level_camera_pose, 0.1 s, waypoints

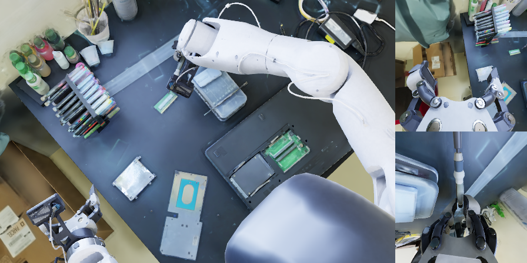R -36 1222 480, -20 95 24, -90 -27 35, 14. L -296 1047 53, -44 59 67, 83 -1 56, 121. Camera 1264, 0 98 20, 100 0 0
R491806370480595524410473535014 L426762263456559567583499556121

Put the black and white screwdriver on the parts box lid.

R492800367480595523410472535003
